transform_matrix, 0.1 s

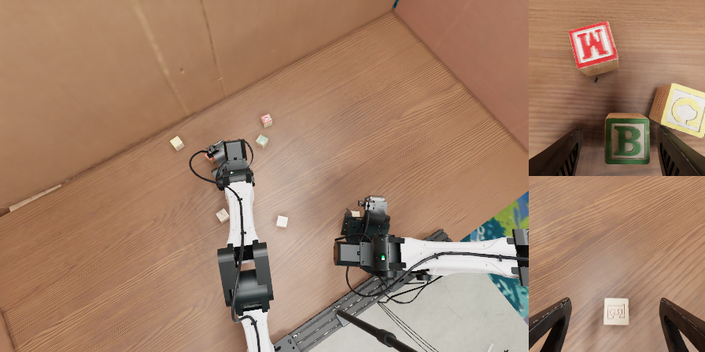R 194 -190 90, 58 -41 -70, -58 -82 0, 72. L 529 55 25, 49 2 -87, 5 -100 0, 57. Camera 199 127 958, 26 -16 -95, -53 -85 0
right matrix: 0.574 -0.579 0.579 0.194 -0.405 -0.816 -0.413 -0.190 0.712 0.002 -0.703 0.090; gripper: 0.072
left matrix: 0.868 0.045 0.494 0.529 0.041 -0.999 0.020 0.055 0.495 0.003 -0.869 0.025; gripper: 0.057

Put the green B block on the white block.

right matrix: 0.574 -0.579 0.579 0.194 -0.405 -0.816 -0.413 -0.190 0.712 0.003 -0.703 0.090
left matrix: 0.878 0.027 0.478 0.521 0.023 -1.000 0.014 0.050 0.478 -0.001 -0.878 0.016; gripper: 0.056
